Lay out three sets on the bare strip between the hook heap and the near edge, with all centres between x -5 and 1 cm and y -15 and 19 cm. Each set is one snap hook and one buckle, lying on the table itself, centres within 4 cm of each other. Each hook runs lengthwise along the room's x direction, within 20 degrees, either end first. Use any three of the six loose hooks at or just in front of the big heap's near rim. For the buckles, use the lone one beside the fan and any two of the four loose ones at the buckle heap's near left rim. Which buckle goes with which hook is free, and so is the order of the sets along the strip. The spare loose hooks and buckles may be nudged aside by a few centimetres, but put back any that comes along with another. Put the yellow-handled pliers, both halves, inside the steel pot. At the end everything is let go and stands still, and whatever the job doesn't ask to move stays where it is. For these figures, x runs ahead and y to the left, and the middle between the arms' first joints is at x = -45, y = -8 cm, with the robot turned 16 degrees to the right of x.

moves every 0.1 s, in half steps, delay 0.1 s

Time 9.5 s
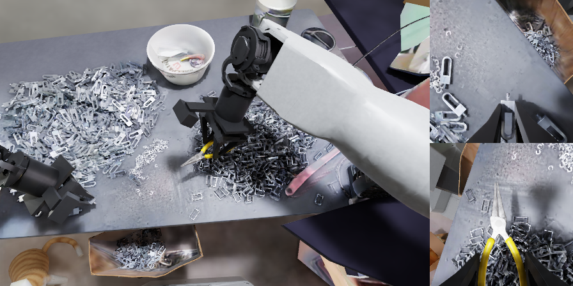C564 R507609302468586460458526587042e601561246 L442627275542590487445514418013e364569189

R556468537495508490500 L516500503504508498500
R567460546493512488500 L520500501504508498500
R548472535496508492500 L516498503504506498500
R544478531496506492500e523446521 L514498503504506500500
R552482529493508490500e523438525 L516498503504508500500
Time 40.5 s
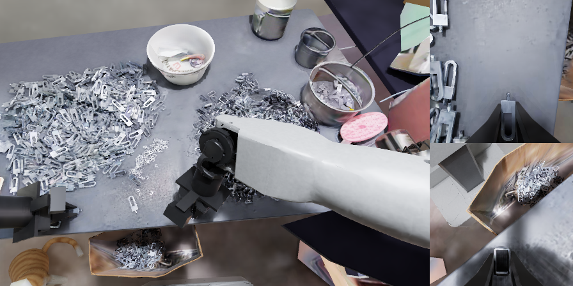C564 R497636270474585454417504556014e603558247 L430636270545588515522505403013e346542184

R500500498500500500495 L500500500500500500495
R500502498500500500495 L502500500500500500495
R500502498500502500495 L502500500500500500506
R500488498500502500506 L500486500
R500474498 L500472500
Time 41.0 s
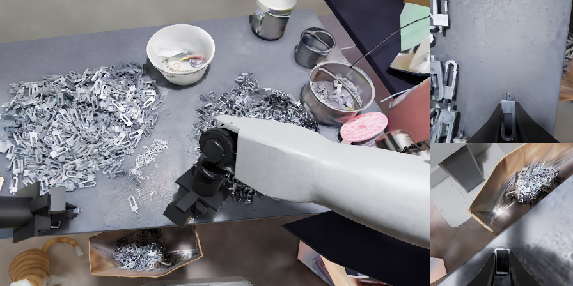C564 R496635269473585454417504556013e604558247 L430636270545588515522505403013e345541184

R500450498 L498450500
R504436502 L496436500
R503450510 L492452506
R501474514 L492478508
R502494506 L494496500
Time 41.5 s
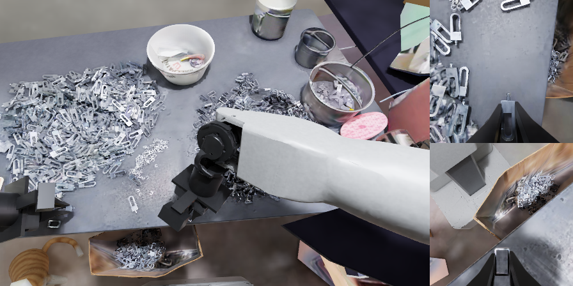C564 R496626269473585455417503556013e606556248 L430626271545588516522507403013e344537183

L498500496
L498500496
hold
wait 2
R486500501498504500500 L496502498500516500500
R472500502498510500500 L496502494500532502500
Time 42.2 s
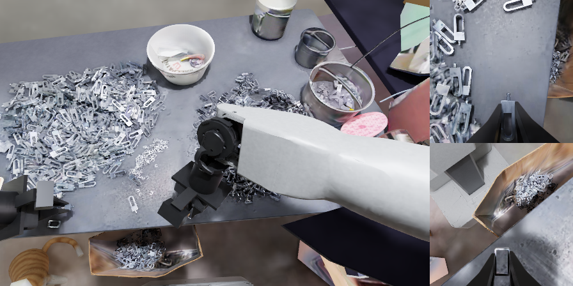C564 R496626269473585454418505557013e605556248 L431626269546588513518504402013e344537184

R460502502498512502500 L496502500504538502500
R450502497498512504500 L500496508506538500500
R442504497498514504500 L504496508506538500500
R438504498498516502500 L504498506504538500500
R434504496498518502500 L504502500502540500500
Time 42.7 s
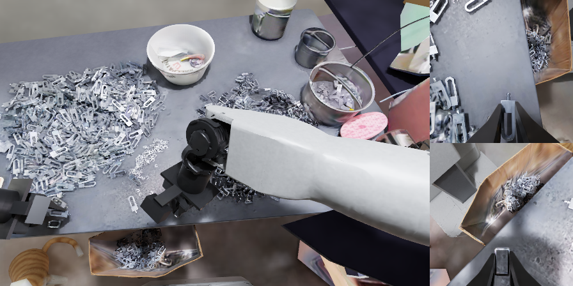C564 R486627270467584457426506567013e601559249 L429627267546589498484506401013e344538187

R432502496498518504500 L504500502504540500500
R434504496498518504500 L504498504506538498500
R436504496496518504500 L504500502504538498500
R434504496496518504500 L502502500504538500500
R432504496498518504500e457538489 L504502502504540500500
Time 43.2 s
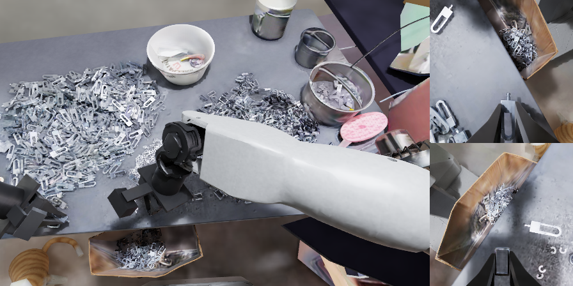C564 R472628271458582461439506579013e593565249 L428628265543589484452507413013e346541191

R432504496498516504500e457538487 L506498502504540498500
R432506492498516504500 L504500504504538498500
R434506494498518502500 L504500502504538498500e515524517
R436504494498518504500 L502502500504540500500e517524517
R438502494498516504500 L506504498502536498500
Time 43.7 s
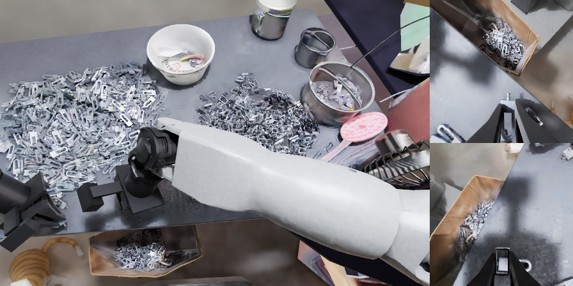C564 R457629271451581468452506588013e584571247 L428628265535589473425510435013e349544196

R446502497498514504500 L506506494500532498500
R454502495498512504500 L504502500502526498500
R472510494498510502500 L502508506504520500500
R488518495500510500500 L502516506502518500500
R496522496500508500500 L502518506502516500500
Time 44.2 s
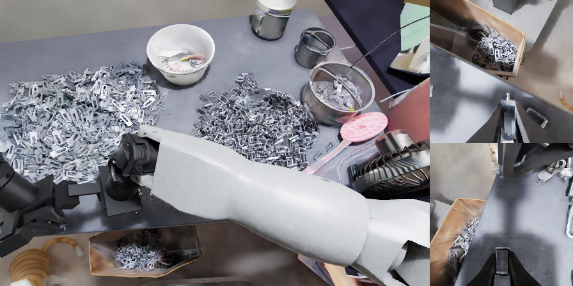C564 R449630271446580473462505592013e578576244 L428630263529589466413510452013e351547199

R496518498500508500500 L506516504500514498500
R498512498 L506508504500508500500
R498510500 L504508506
R498512500 L504510506
R496512500 L502512504
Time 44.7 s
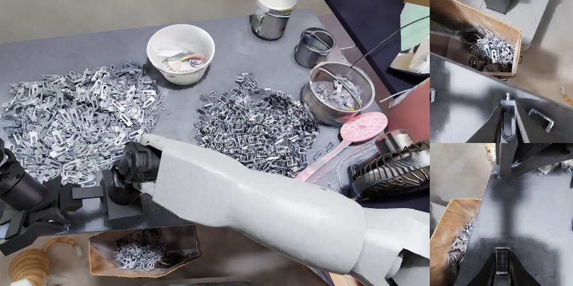C564 R450633271446580475465506594013e578578242 L428633263527589464410510458013e353549200

R496508498 L502510502
R494504498 L504506502
R492502498500498502514 L504504502502500498514
R494500500500498502509 L504502502502500498509
R494498498500500502505 L502502500500502500505
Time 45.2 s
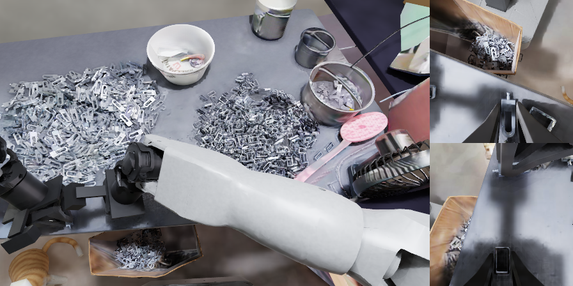C564 R450635272446580475466506594023e578578242 L428634264527589465410510457022e353550200

R494498498
R494500496 L504500502
R496500498
R496498500
hold
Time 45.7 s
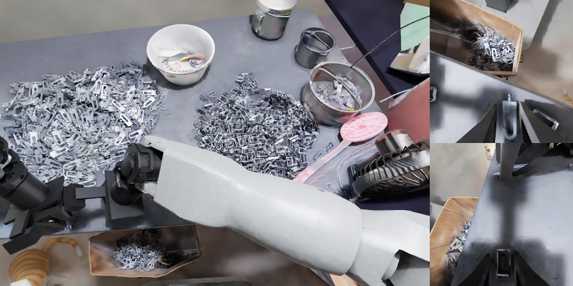C564 R449635271445580475465506594022e578578242 L429635264527589464410510458022e353550201

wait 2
R500490500 L500490500
R500480500 L500480500
R500464502 L500462502500484500500
R502452502500504500500 L500448502502470498500
R531462510 L499464512502466500500
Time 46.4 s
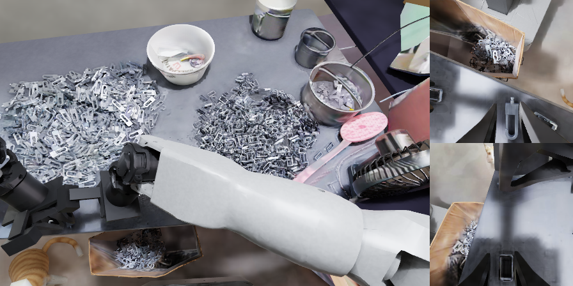C564 R448630269445579474466506594022e580578242 L430630263530589466414510450022e353549200

R565480518502504496500 L503484520500470502500
R579500521502506494500 L515498519498474500500
R583502521502506494500 L525500515498474498500
R579496517500504496500 L525498521498472500500
R571496512500504496500 L519498521498474500500
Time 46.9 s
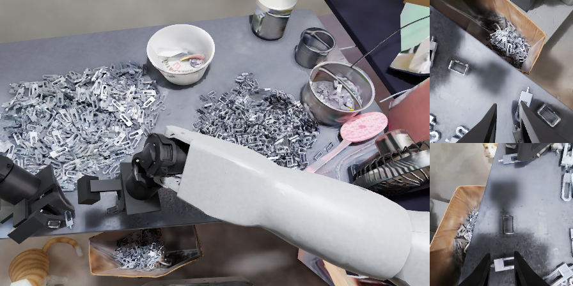C564 R462626273445581478469505595022e590574240 L432627268536590474428508431022e351547199

R575498514500504496500 L521496525500474498500
R579498515500504496500 L521496525498472498500
R573496512 L519498519498474500500
R575498512500506496500 L521498521498474500500
R577498512500506496500e554484471 L523496523500472500500
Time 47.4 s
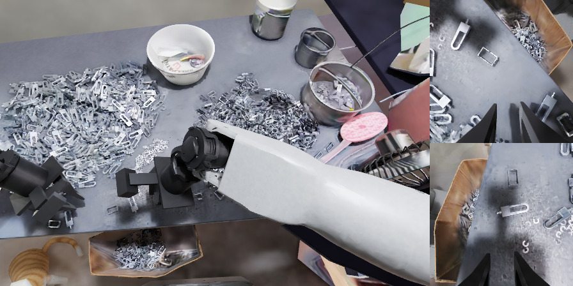C564 R479625277447582480472505596022e603569237 L436627274540590482446508416022e353549200

R572498508 L523496521500474498500
R576502508500504496504 L521496521498474498500
R579500513502504496500 L523496521498472498500
R574498510 L523496521498474500500e512522497
R546514507500504496500 L525496523498470500500e514524497
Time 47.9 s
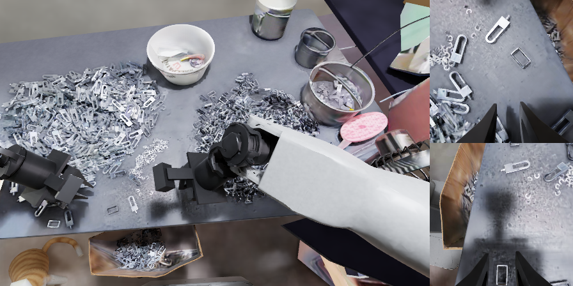C564 R495624279447583482474504597025e612565232 L440626281543590492468507406022e355552200

R518528503 L531498526498464498500
R500530496 L534498528498462498500
R498526494 L535498526496462498500
R502518498 L534494530498462498500
R504512502 L534492532500462496500
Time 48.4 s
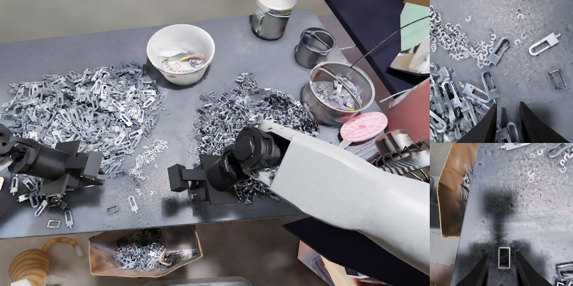C564 R497629280448584482476505597025e615564230 L447625289544590506501506400022e359558200

R502506502 L532494528498462498500
L531498522496466498500
L525498513498478498500
L516508505500482498500
L504516498500484498500
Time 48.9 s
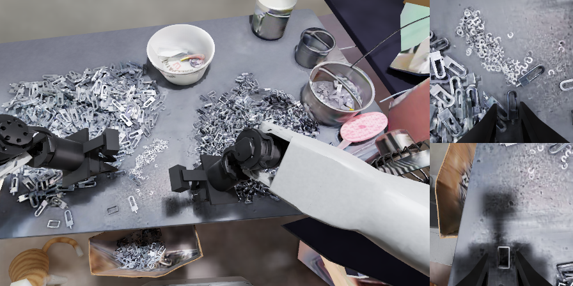C564 R498630280448584483476505597025e615565230 L452625295542589517526506404022e364564200

L500522494498484498500
L502520492498488500500
L504516496498492500500
L502512500
L500508502
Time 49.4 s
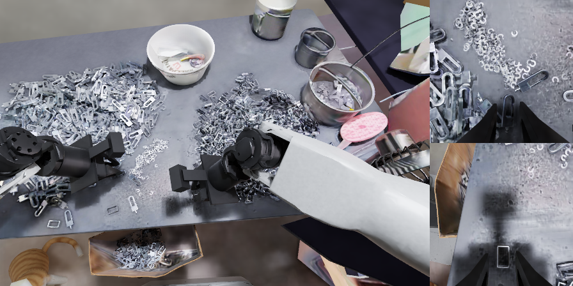C564 R498630280448584483476505597025e615565230 L453629294541589519533505406022e365567197

L498506504
L498508500
L500504500
hold
hold
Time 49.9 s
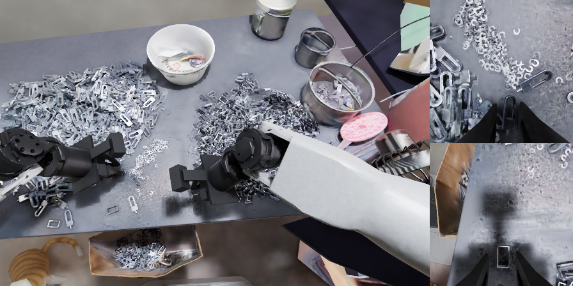C564 R498630280448584483476505597025e614565230 L452630294541589519534505406022e366568197

hold
R498506500 L502506500500504500500
R498514500 L506512498500506500500
R498522500 L502516500
R500524498 L502520500
R500522498 L500518500
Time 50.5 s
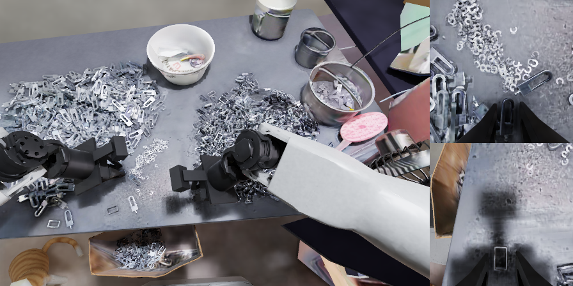C564 R497633280448584483476504597025e614566229 L453633294542589519532505405022e366569198

R500518500 L500516500
R500510502 L500512500
R500508500 L500510500
R500504498500500500495 L500506500500500500495
R500502498500500500495 L500502500500500500495
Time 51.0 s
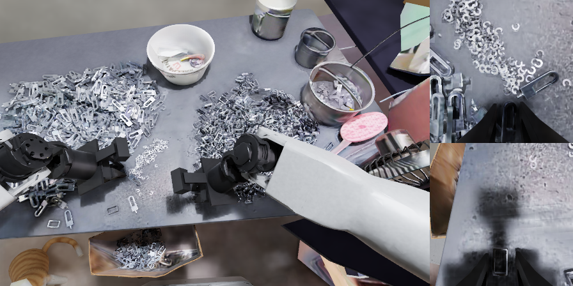C564 R498636280448584483476505597024e613567229 L453635294542589518532505405020e367569198

R500500500500500500492 L500500500500500500492
R500502500500500500492 L500500500502500500493
R500502500500500500492 L500502500500500500494
R500502500500500500494 L498500500500500500495
R500500502500500500495 L498500500500500500495
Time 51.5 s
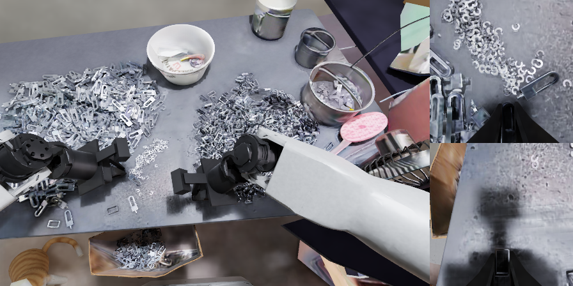C564 R498635280448584483476505597013e613567229 L453635294542589519532505405012e367569198

R500500500500500500495 L498500500500500500495
R500500500500500500506 L500500500500500500506
R500486500 L500486500
R500472500 L498472500
R502452502 L498450500
